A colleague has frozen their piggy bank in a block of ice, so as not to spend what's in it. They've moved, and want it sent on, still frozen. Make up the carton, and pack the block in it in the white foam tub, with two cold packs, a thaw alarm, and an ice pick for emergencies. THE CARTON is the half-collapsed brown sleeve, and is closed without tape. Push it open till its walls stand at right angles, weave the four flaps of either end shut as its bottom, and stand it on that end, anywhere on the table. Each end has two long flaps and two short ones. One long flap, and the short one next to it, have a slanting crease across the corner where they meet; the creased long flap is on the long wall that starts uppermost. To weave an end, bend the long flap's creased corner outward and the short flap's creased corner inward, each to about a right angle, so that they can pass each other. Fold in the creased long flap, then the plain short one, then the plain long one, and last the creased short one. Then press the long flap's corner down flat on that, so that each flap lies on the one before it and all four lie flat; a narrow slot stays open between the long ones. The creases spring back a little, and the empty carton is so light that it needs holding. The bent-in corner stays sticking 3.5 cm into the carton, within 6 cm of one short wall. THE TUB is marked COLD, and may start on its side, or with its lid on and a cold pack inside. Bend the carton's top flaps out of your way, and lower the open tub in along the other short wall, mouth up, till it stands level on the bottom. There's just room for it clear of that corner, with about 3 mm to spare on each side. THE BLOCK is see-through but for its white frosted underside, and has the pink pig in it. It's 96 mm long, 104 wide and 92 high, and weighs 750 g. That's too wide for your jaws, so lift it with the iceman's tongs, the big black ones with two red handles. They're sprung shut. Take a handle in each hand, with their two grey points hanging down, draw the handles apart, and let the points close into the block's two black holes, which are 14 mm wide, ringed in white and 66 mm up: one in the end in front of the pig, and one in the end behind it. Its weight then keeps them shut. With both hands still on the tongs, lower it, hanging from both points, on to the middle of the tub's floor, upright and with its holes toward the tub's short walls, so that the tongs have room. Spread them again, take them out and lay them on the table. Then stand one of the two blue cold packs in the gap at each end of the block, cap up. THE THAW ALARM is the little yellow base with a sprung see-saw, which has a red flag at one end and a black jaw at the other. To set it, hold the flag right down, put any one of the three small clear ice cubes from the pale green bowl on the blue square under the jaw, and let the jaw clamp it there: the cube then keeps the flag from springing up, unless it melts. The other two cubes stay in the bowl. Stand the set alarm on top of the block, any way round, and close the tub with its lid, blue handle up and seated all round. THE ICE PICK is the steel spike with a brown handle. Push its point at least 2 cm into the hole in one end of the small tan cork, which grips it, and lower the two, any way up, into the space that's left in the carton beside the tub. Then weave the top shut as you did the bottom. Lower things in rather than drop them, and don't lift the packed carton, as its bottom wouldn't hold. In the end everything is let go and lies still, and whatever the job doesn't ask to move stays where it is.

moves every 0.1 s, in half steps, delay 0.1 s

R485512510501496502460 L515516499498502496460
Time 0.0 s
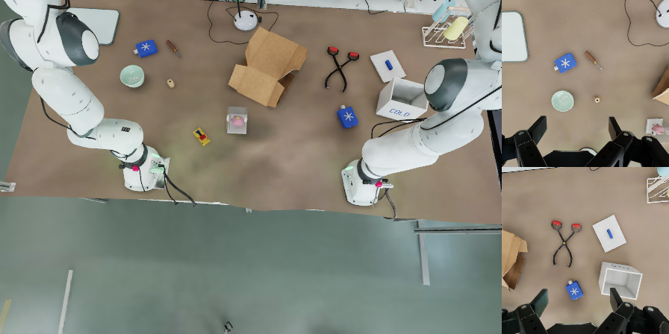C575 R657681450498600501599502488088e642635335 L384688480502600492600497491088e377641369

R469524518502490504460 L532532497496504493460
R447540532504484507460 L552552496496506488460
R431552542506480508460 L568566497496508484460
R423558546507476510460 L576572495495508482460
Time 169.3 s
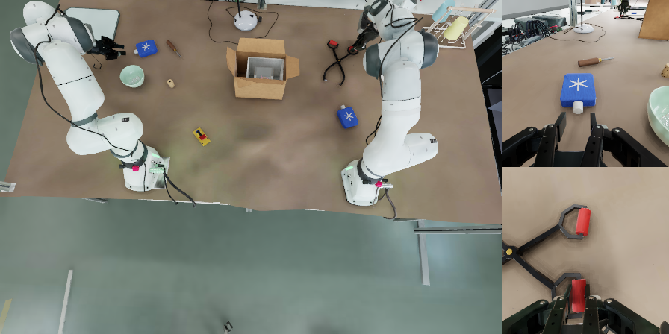C575 R649800498466594506527503596021e632683393 L339790486581551528533499406038e346676401

R499500494 L501514511503488496500
R500500496 L496514509503488496500
R500500496 L492510506501488497500
R501500497 L489508505501488497500
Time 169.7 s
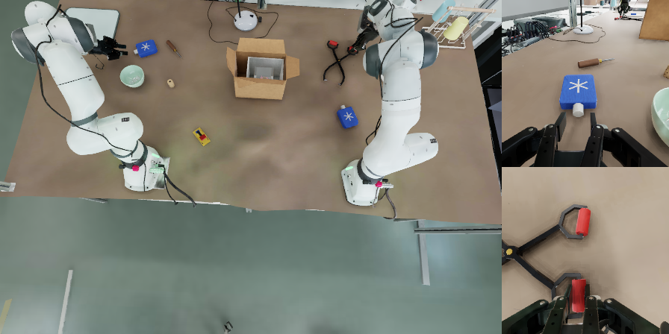C575 R648800498466594506526503596021e632683393 L341791487582550528533500406038e347676402

R503500496 L487506505501488497500
R503500496 L487506505502488499500
R503500496 L487506505502488499500
R503500496 L487504505501488497500
R503500496 L487504505501488497500
R503500496 L487504505501488497500
R503500496 L487504505501488497500
L487504505501488497500
L488504504501488497500
L489504501499490498500
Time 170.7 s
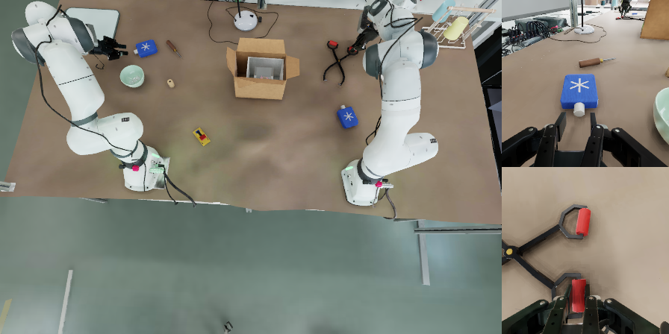C575 R648800498466594505526504596020e631684393 L340791488581550530535500406038e346677402

L495504498499492498500
L498502496499494498500
L499500498499494498500
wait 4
L500500496
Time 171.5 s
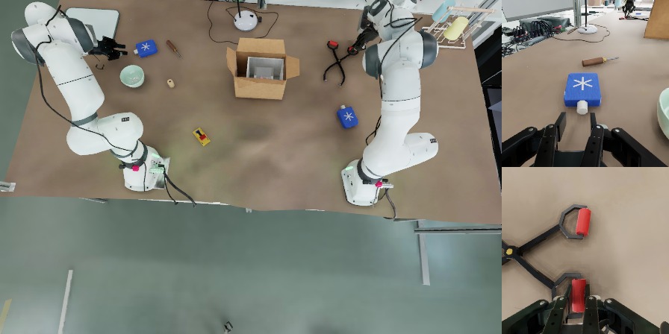C575 R649800498466594505526504596020e631684393 L339792488581550532536500407038e346677402

L502500495
L502498495
L503494496
L502492499
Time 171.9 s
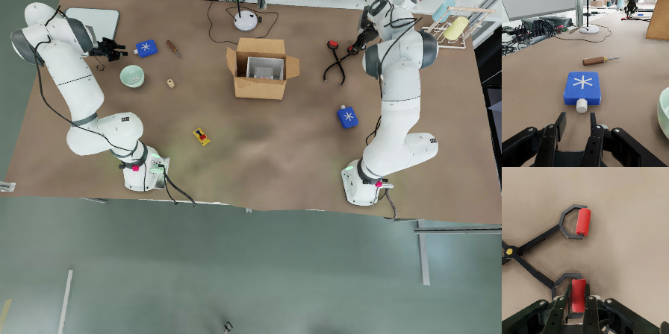C575 R649800498466594505526504596020e631684393 L339793488580550532538500407038e346677402

L502492499
L502492499
R500500500500500500514 L513500503
R500500500500500500513 L526508507
R500500500500500500513 L542518512
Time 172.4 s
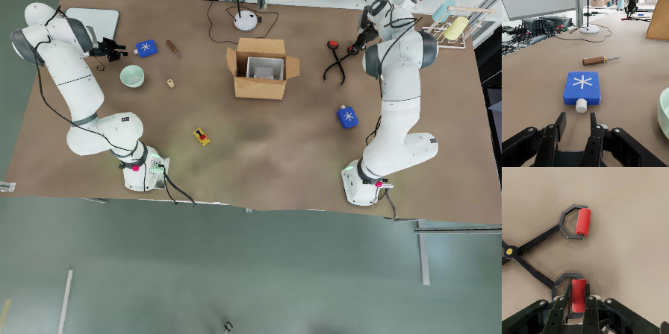C575 R649800498466594505526504596027e631684393 L340793488580550533538499408038e346677402

R499500498500500500507 L553524516
R499476498 L550526515
R499454498 L543526514
R500424496 L532524510
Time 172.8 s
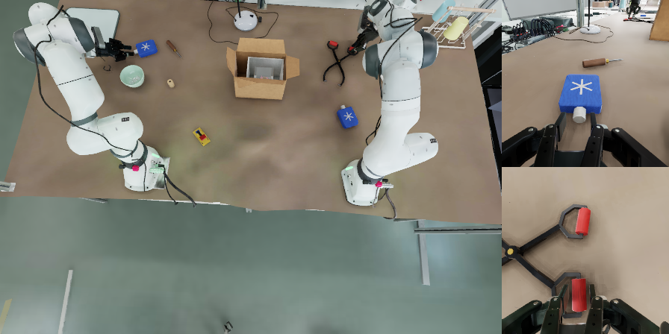C575 R649799498467594506526504596034e631683393 L348796490581549533539499408038e347677403

R500398491498496501500 L523520511
R498402487 L515518508
R508418467495484498500 L509514504
R518438448491474496500 L504510503
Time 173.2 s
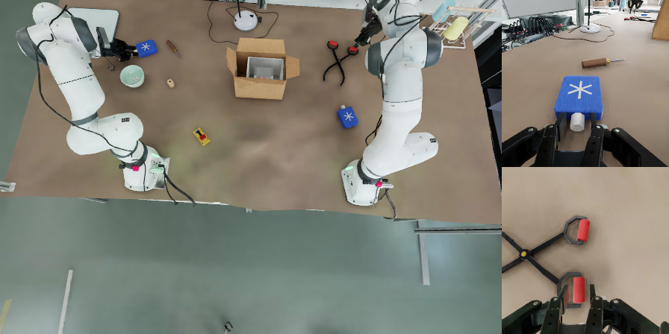C575 R650787498466594505523503597034e632678391 L351798491581549533539498408038e349678403

R528464427487460493500 L501508502
R537478418487452493500 L501508502
R541488414487446493500 L501508502502504504462
R544490415488446495500 L501508502502504504462
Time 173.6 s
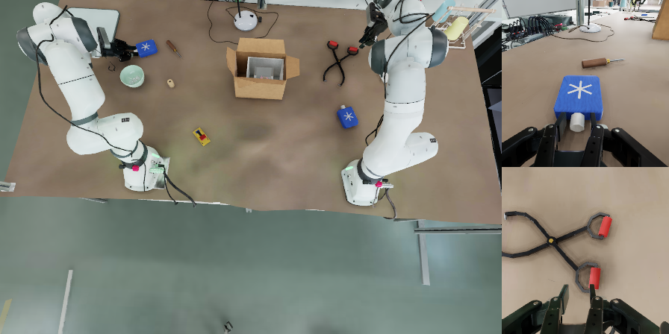C575 R654784488470595492502509600034e633675389 L351798491580549533539499408037e349678403

R544488415488444495500 L501506502501504502463
R542486416488444495500 L499506503501504502478
R532482414487444496506 L499482503501504502480
R524482414486444498506 L499460503501502502480
